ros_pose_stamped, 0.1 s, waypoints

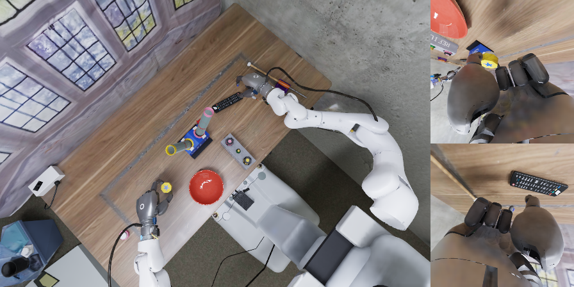R 607 -332 96, 23 20 -95, -74 67 -4, 39, tips -50 -137 237, -47 -186 237, -17 -140 135, 2 -140 134, 18 -144 125. L 528 239 158, 1 -50 -87, 100 -2 2, 39, tips -62 141 229, -62 192 229, -28 144 137, -6 147 132, 11 152 128. Camera 395 82 1123, 11 -13 -98, -74 -68 0
right_pose: {position: {x: 0.6071, y: -0.3315, z: 0.0964}, orientation: {x: -0.401, y: 0.903, z: 0.044, w: 0.148}}
right_gripper: {position: 0.0388}
right_thumb: {thumb_x: -0.0500, thumb_y: -0.1368, thumb_z: 0.2369}
right_index: {index_x: -0.0470, index_y: -0.1860, index_z: 0.2366}
right_middle: {middle_x: -0.0167, middle_y: -0.1400, middle_z: 0.1354}
right_ring: {ring_x: 0.0023, ring_y: -0.1403, ring_z: 0.1344}
right_little: {little_x: 0.0179, little_y: -0.1445, little_z: 0.1248}
left_pose: {position: {x: 0.5285, y: 0.2387, z: 0.1581}, orientation: {x: 0.691, y: 0.675, z: -0.175, w: 0.188}}
left_gripper: {position: 0.0392}
left_thumb: {thumb_x: -0.0616, thumb_y: 0.1413, thumb_z: 0.2287}
left_index: {index_x: -0.0622, index_y: 0.1924, index_z: 0.2289}
left_middle: {middle_x: -0.0275, middle_y: 0.1437, middle_z: 0.1366}
left_ring: {ring_x: -0.0061, ring_y: 0.1475, ring_z: 0.1322}
left_little: {little_x: 0.0112, little_y: 0.1519, little_z: 0.1279}

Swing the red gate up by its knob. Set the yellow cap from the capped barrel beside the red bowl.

right_pose: {position: {x: 0.5814, y: -0.3782, z: 0.0899}, orientation: {x: -0.365, y: 0.919, z: 0.041, w: 0.144}}
right_gripper: {position: 0.0416}
right_thumb: {thumb_x: -0.0494, thumb_y: -0.1379, thumb_z: 0.2367}
right_index: {index_x: -0.0469, index_y: -0.1858, index_z: 0.2366}
left_pose: {position: {x: 0.5022, y: 0.2526, z: 0.1045}, orientation: {x: 0.685, y: 0.677, z: -0.186, w: 0.198}}
left_gripper: {position: 0.0000}
